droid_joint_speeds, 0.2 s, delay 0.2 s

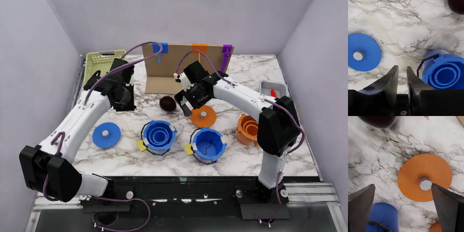R joints 35 111 90 -44 -3 -5, 352 -46 106, 30 28 -91, 65 -76 -1, 89. L joints -20 82 75 -56 -9 -19, 301 216 192, 48 0 -88, 2 -100 1, 15. Camera -109 44 852, 49 -1 -87, -1 -100 0

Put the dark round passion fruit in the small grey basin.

[0.05, 0.26, 0.29, 0.01, -0.07, -0.15, 0.00, 0.07, -0.02, -0.10, 0.11, 0.07, 0.12, 0.85]
